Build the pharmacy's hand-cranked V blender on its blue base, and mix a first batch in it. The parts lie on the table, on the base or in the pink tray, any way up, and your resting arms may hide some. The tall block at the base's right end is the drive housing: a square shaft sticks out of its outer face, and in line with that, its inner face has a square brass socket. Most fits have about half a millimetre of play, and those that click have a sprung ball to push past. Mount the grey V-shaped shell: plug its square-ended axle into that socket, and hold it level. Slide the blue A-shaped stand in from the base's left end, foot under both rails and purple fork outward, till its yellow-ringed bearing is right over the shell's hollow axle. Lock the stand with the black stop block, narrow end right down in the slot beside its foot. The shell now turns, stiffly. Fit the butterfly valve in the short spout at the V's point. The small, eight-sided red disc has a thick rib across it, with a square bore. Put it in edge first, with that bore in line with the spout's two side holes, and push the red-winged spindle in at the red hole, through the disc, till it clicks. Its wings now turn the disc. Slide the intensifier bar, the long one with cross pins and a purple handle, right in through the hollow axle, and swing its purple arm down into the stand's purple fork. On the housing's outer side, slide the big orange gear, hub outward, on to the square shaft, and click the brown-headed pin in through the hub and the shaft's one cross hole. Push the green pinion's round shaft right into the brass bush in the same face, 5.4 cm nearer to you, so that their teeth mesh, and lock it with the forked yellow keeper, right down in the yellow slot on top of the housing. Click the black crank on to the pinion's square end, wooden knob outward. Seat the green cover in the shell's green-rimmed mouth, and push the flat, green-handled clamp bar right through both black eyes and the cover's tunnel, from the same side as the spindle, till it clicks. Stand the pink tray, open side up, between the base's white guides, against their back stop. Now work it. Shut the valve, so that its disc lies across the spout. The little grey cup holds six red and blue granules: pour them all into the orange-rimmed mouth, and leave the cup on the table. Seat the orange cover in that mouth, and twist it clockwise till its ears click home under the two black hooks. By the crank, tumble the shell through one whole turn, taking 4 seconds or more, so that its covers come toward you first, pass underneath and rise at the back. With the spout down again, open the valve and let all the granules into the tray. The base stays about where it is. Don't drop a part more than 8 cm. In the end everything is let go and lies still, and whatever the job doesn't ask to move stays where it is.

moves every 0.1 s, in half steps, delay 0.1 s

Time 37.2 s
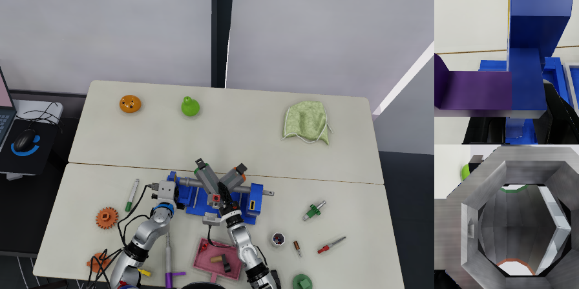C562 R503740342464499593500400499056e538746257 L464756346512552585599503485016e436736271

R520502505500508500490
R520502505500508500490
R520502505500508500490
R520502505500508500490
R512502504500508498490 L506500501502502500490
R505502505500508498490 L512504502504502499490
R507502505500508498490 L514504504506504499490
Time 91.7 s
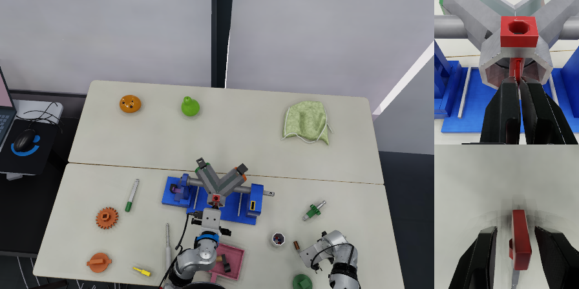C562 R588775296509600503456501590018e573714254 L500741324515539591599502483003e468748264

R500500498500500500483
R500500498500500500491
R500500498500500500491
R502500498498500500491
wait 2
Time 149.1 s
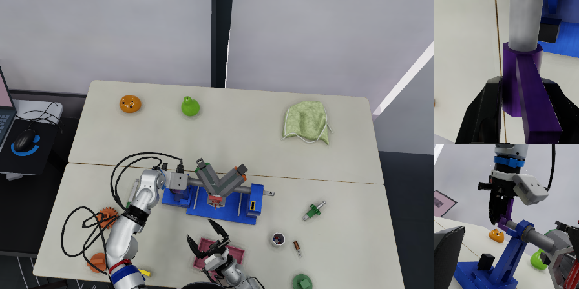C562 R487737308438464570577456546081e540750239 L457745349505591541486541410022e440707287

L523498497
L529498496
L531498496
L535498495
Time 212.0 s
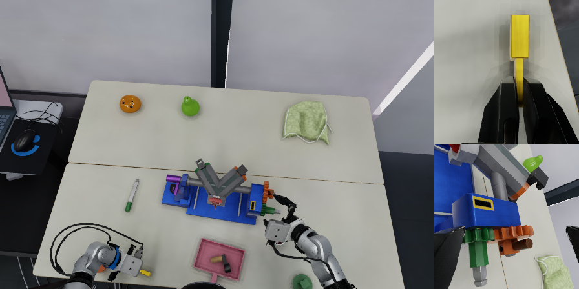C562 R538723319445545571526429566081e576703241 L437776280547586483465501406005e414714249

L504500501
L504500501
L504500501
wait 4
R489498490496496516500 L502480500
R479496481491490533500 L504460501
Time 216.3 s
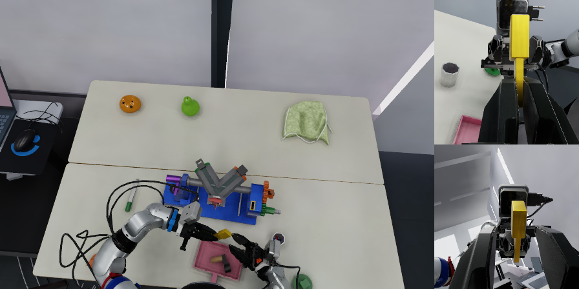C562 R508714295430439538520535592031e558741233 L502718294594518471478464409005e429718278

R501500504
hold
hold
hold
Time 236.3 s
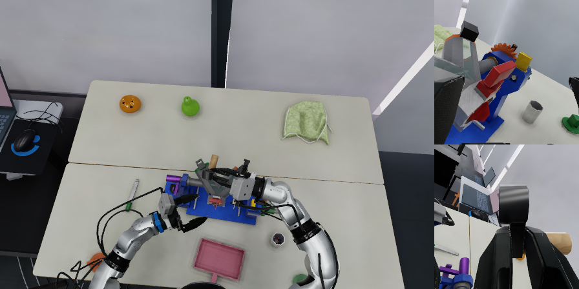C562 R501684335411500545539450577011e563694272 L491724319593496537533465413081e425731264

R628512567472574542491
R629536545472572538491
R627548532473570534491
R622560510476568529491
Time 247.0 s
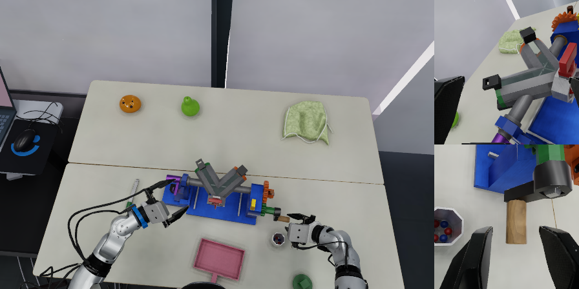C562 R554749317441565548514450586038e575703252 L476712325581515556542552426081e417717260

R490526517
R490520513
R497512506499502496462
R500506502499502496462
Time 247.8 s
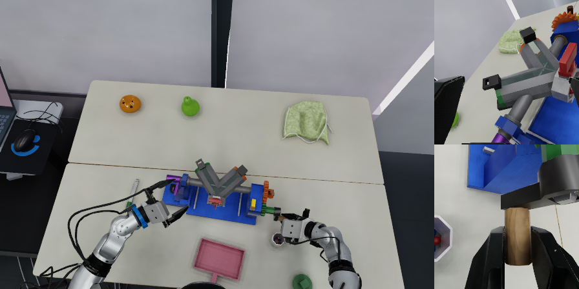C562 R552753319443566549515450585018e574706254 L476712325581515556542552426081e417717260

hold
hold
hold
hold
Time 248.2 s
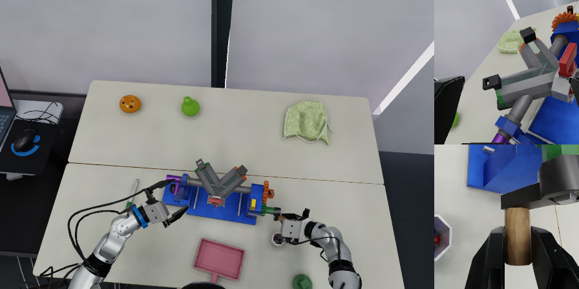C562 R552753319443566549515450585018e574705254 L476712325581515556542552426081e417717260

R499498494
R498496488
R497488479
R496484475
R494474475
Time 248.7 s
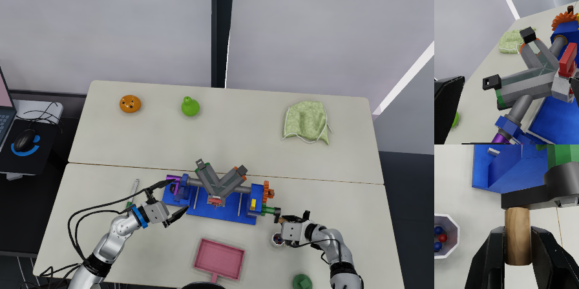C562 R552750316444567548513449585018e575702251 L476712325581515556542552426081e417717260

R494468475
R494462483
R494458489
R496456501
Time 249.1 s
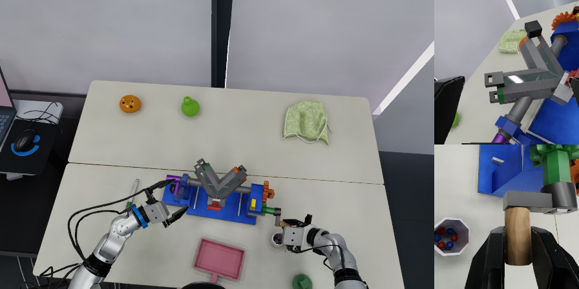C562 R552745313444567549514450585018e575698248 L476712325581515556542552426081e417717260

R497452510
R499456520
R502456529
R501462535
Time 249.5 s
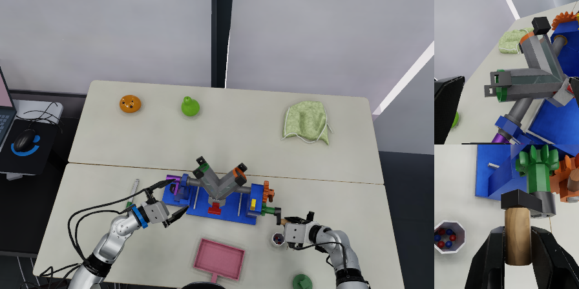C562 R552740314444569546513452587018e575696248 L476712325581515556542552426081e417717260

R500468540505502505490
R501476536505502505490
R500484530505502505490
R499490518
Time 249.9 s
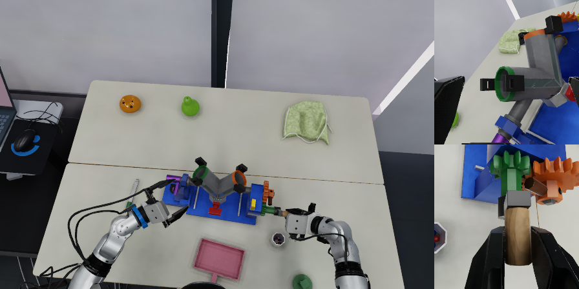C562 R553736319444568547513451586018e575697251 L476712325581515556542552426081e417717260

R496494512
R497494508
R497494508
R495494505
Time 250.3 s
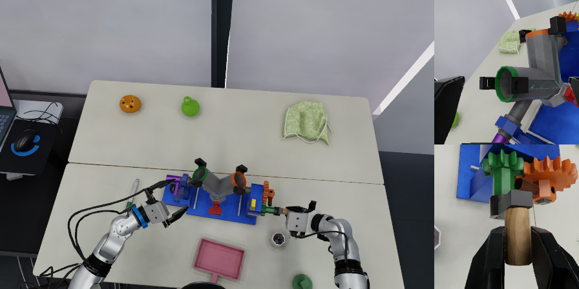C562 R553736320444567548514451586018e574698252 L476712325581515556542552426081e417717260

R495494505
R495494505
R497496504
R497496504
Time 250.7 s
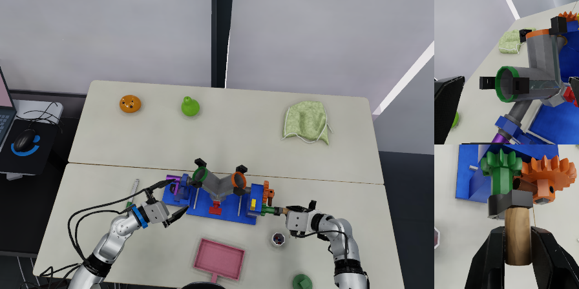C562 R553736320444567548514451586018e574698252 L476712325581515556542552426081e417717260

R496496501
R498496502
R498496502
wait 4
R500500500500500500516
R500500500500500500516
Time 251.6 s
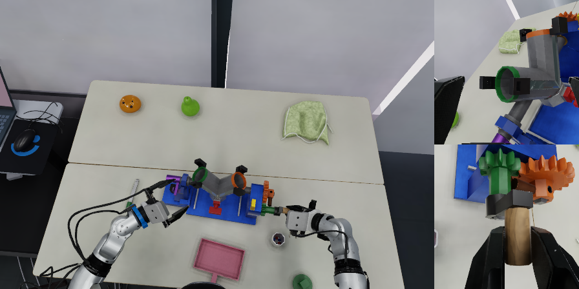C562 R553735321443566549514450585019e574698252 L476712325581515556542552426081e417717260

R516488488498500500513
R536480473494504497500
R557464466494502499500
R570458466494502501500
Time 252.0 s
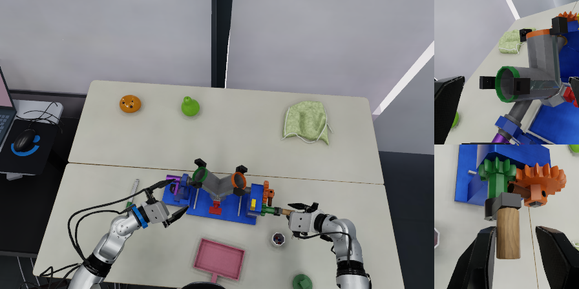C562 R555731318442566548514450585032e575698251 L476712325581515556542552426081e417717260

R565492457485502520500
R558524446477504533500
R540560431471512546500
R528576421470520550500
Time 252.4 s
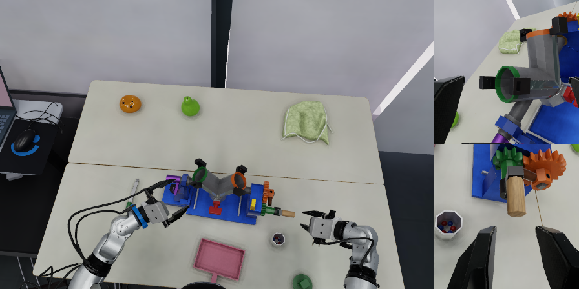C562 R564735308429557541525466591032e575701248 L476712325581515556542552426081e417717260

R525578413475532549514
R524568417480538544514
R531562412483544534509
R537558410484550526500
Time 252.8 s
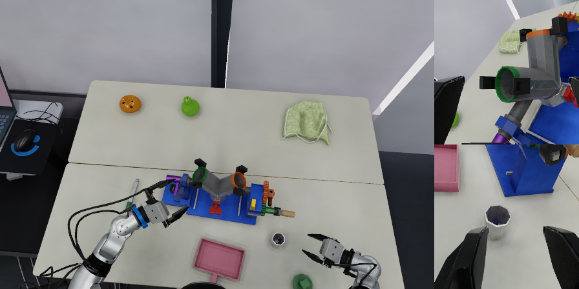C562 R568747294425544550549486586045e576705242 L476712325581515556542552426081e417717260

R542558403484552516500
R541556399482552512500
R532552402481548503500
R524548406482544499500
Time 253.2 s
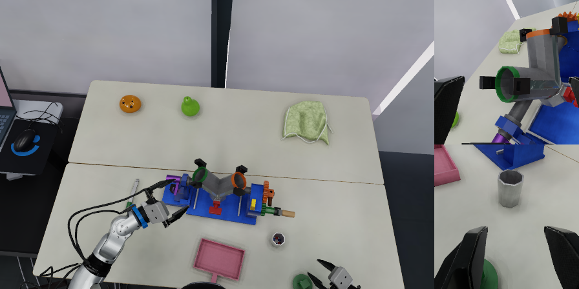C562 R575756279441542569575497566046e576706234 L476712325581515556542552426081e417717260

R504550418482532497500e494500455
R492550428482524495500e494504459
R475544452486510496500
R466538469490502497500
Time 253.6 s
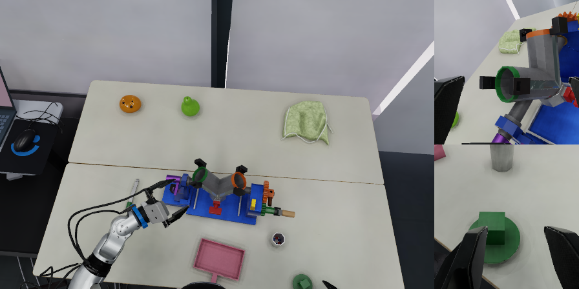C562 R576763269456546577586498550046e575707228 L476712325581515556542552426081e417717260

R474530470488498500500
R481524465486496502500
R490518468486496502500
R490516468486496502500
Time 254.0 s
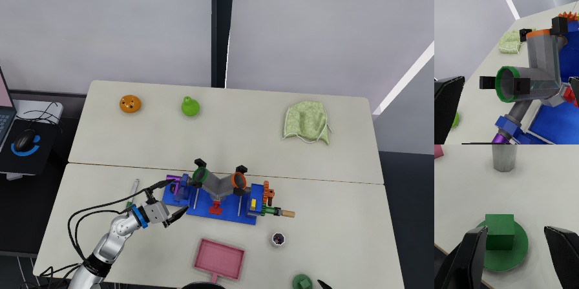C562 R573764270457545578587496550046e575708227 L476712325581515556542552426081e417717260

R492516469486496502500
R492516469486496500500
R495512477488496500500
R496508483492498499500
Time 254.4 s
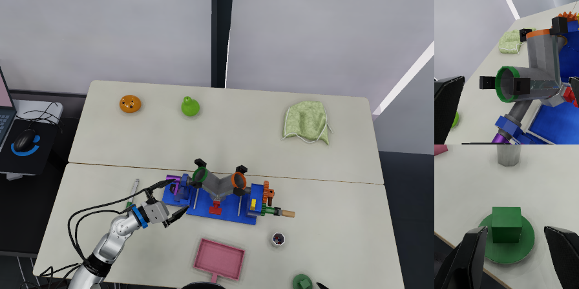C562 R572766267455548575586499551046e575708227 L476712325581515556542552426081e417717260

R499504492
R499502496
hold
hold
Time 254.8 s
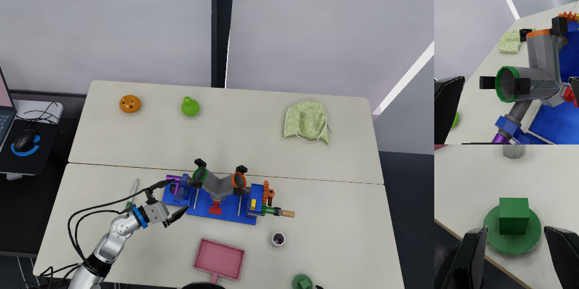C562 R572766266455550574586500551046e575707227 L476712325581515556542552426081e417717260

hold
hold
R492510515
R482520528
R477526531
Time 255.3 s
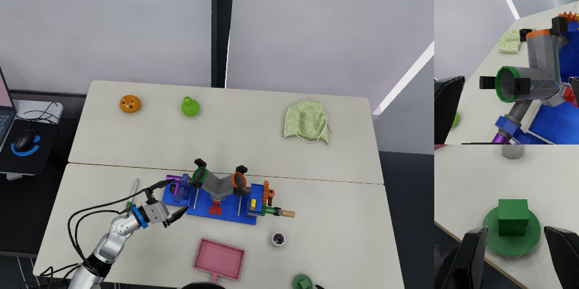C562 R571767268456550575586499551046e575708228 L476712325581515556542552426081e417717260

R476526527
R483522520
R486516516
R492508511500500502460
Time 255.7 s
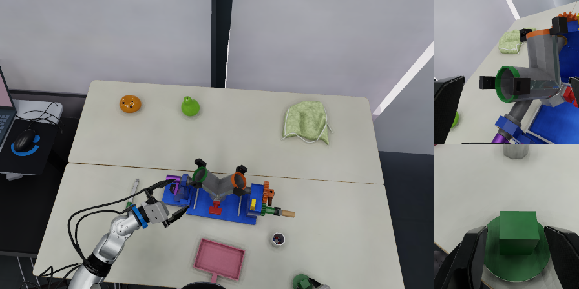C562 R568771272456550574586500552039e575709229 L476712325581515556542552426081e417717260

R495506503500500502460
R498502502500502502468
R498502502500502502475
R498502502500500502475
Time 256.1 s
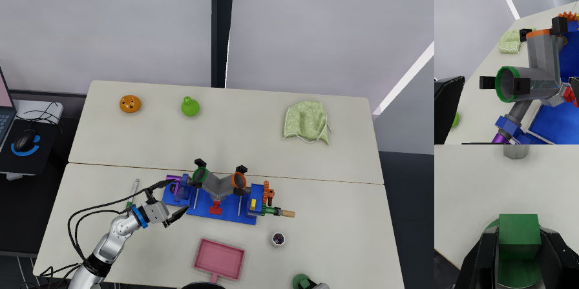C562 R568771273456550574586500551026e575708230 L476712325581515556542552426081e417717260

R500502502500500500475
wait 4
R498478502
R496456501
R464442513502492500490
R433444527506488501490
R390460537506480503490
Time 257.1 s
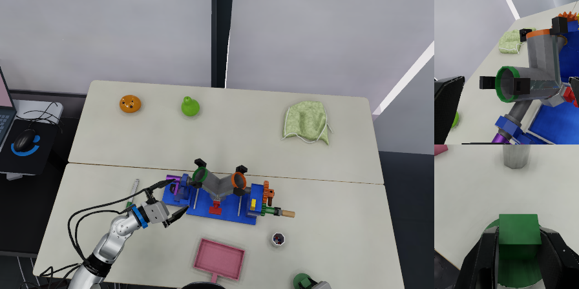C562 R564764274455552573585499553026e576702232 L476712325581515556542552426081e417717260

R367470541503476505490
R359478542501474504490
R367484539502474502490
R380488535502478500490
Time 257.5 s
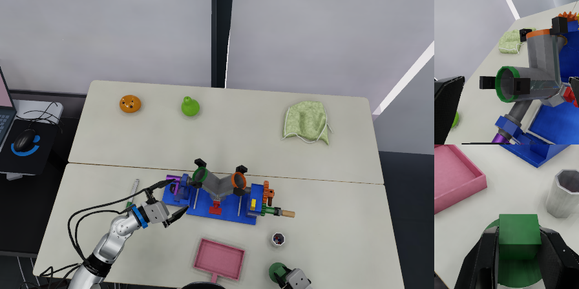C562 R542761282445551566577501564026e576698236 L476712325581515556542552426081e417717260

R388488534502480500490
R394490531502480500490
R401490530502480500490
R403492528502482500490
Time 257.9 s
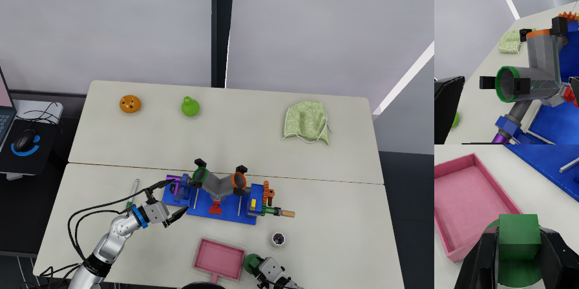C562 R522761289437550559568501573026e576707239 L476712325581515556542552426081e417717260

R405492529502482498490
R396494531500482500490
R392496535500480500490
R382500533498480500490
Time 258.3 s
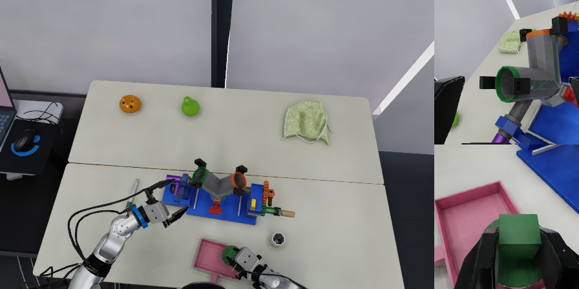C562 R505760295430549553560500580026e572719248 L476712325581515556542552426081e417717260

R384506536498480498490
R383508538498480498490
R385510542500480498490
R395512541500482498490
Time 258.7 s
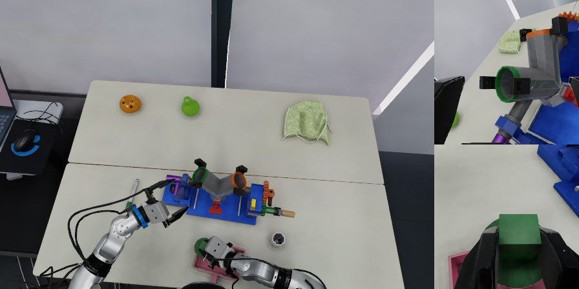C562 R483761301424550542549501587026e559731263 L476712325581515556542552426081e417717260

R403514539502484500490e412522552
R429522532502488500490e431520528
R447526529506492503490
R474524525508496503490
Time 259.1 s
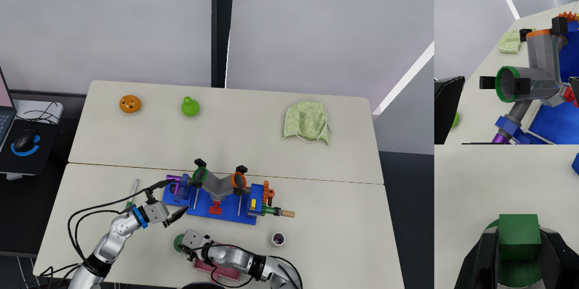C562 R470769304423554534542503591026e546736270 L476712325581515556542552426081e417717260

R483518518509498505490
R488500510507498507490
R493496507505498505490
R496494501
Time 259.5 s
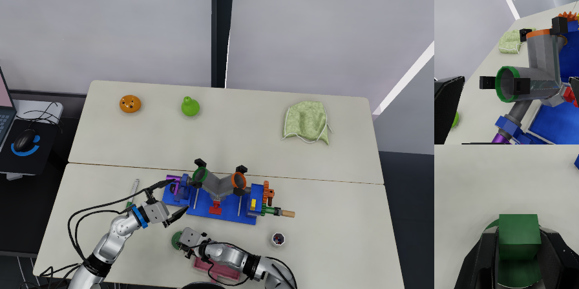C562 R468771307421550535541501591026e543737270 L476712325581515556542552426081e417717260

R496494501
R498494502
R498494502
R498494502
R498494502
R498494502502500500516
R496496501502500500516
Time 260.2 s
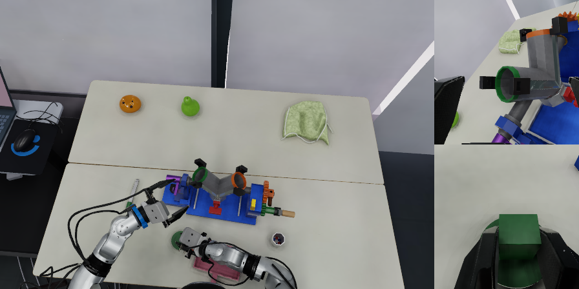C562 R468772306421550535541501591027e543737270 L476712325581515556542552426081e417717260

R496494501502500500514
R491478507505500507500
R508470499505500505500 L496508483498496498500
R526464490 L495518467496494497500
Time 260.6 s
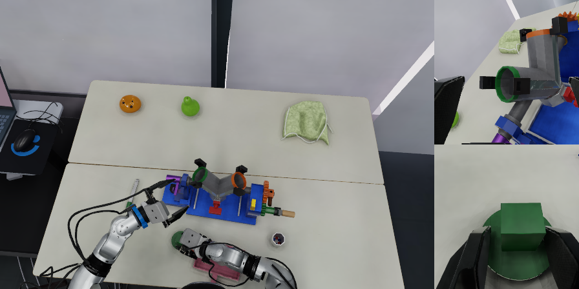C562 R468772306422551535541501591040e546737269 L476714324580516557543552426081e417717258

R547452481 L492542456493488491461
R557446472 L496552457492484485461
R554412488507496509500 L492582458489478480474
R548388503514494514500 L492598460486474482493
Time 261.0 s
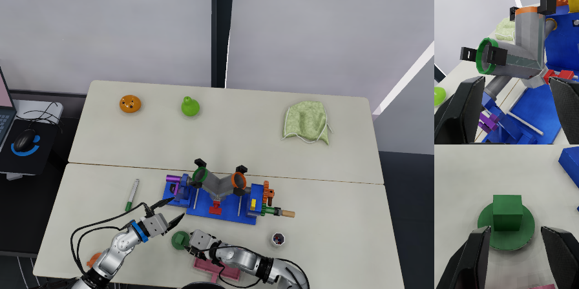C562 R479763304422550537542498591040e555732267 L473726317575516564554541427044e416721248

R548374519521492519500 L488612454483468479500
R553372526525490522500 L492622444479468479500
R555380528527490524540 L495614439479468479500
R554388530527490524540 L499604439481470481500
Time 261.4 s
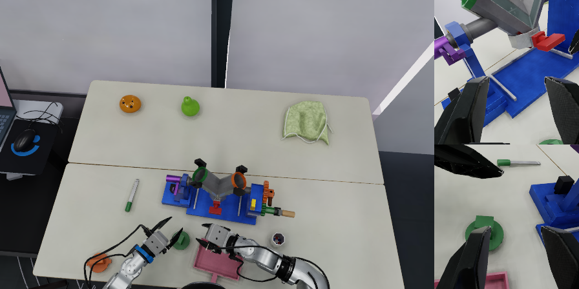C562 R489743308416537539538489592053e565723264 L470747309561516577574524437043e420730235

R551402528525492522528 L500590441480470483500
R552414532523496520509 L502582444478472483500
R548430529520496517500 L506568456480476483500
R547442527518496517500 L507560469482478483500
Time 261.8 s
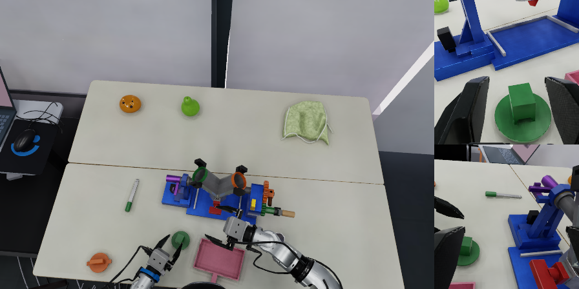C562 R497729312410522538534480592081e569718260 L468761301546521586587510451043e427735225

R539464524514498514500 L512546488486484488500
R533480521512500512500 L514534502489490490500
R522490515509502505500 L514522500493498495500
R512494512506502503500 L513512494495500495500
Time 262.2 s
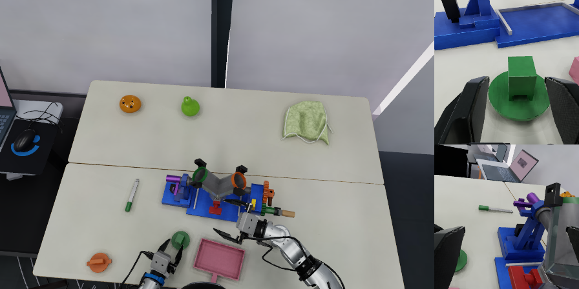C562 R502725315408514538534477591081e570718258 L468767302540523589591504459043e430738223

R507494507e498508498 L514506488495502495500
R507496507 L516504488497502495500
R507496507 L516502488497502495500
R507496507 L516502488497502493500
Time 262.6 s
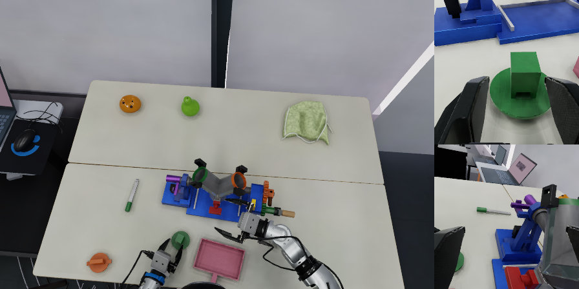C562 R502725315408513538534476591081e570719258 L468768302540524589591503459043e431739224

R505496505 L513500492
R504496503 L509500495
R502498502 L505498497
hold
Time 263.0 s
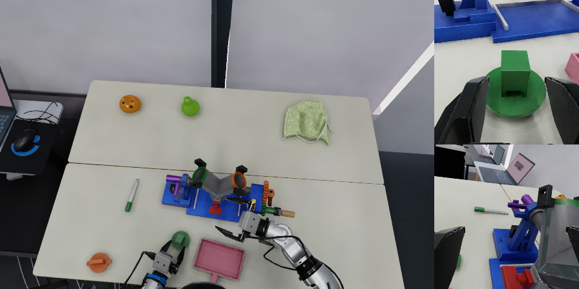C562 R503724316409513539535476590081e570719258 L469768301540524588591501458043e431739223

hold
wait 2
L505506519
L509512536
L512518540
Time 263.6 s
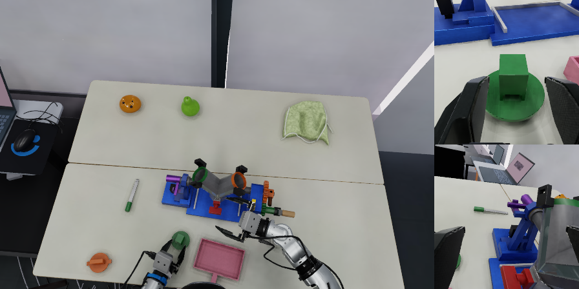C562 R503724316409513539535476591081e570719258 L470767304541522589591502458043e432740225

L511522534
L508518525
L507516519
L503510510496498499460
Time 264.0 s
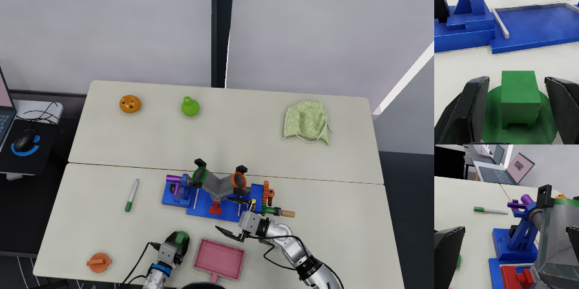C562 R503724316409513539535476591081e570719258 L472770309540523588591502458043e433743230

L501506506498498500460
L500504502498498500472
L500502502500500500480
L500502502500500500480
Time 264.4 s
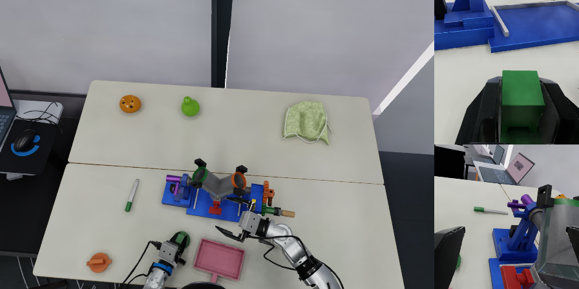C562 R503724316409513539535476591081e570719258 L473770309540524588591501458022e434744230

L500502502500500500480
hold
hold
hold
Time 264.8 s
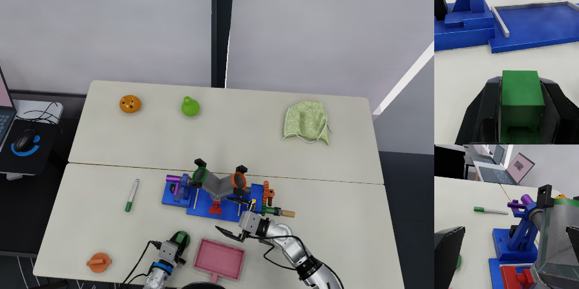C562 R503724316409513539535476591081e570719258 L473770309540523589591501458022e433744230

hold
L498480502
L496458501
L467436515502494498490
L441424532505488497490
L414422560503476492490
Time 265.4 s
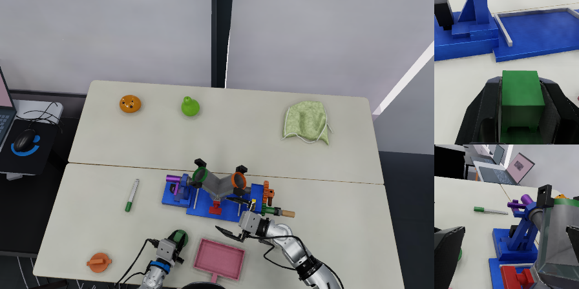C562 R503724316409513539535476591081e570719258 L468763311538525589592501460022e431742232

L403422581504468488490
L401420599503460482490
L402422605499456480490
L412422606494454471490
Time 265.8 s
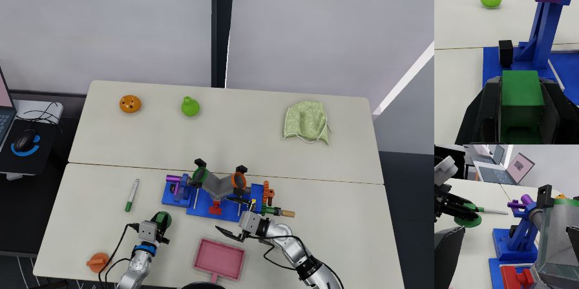C562 R503724316409513539535476591081e570719258 L454750327522521595598492480022e428741242

L422422606491456464490
L454422596486464458490
L477426588483470453490
L524424570479486450490
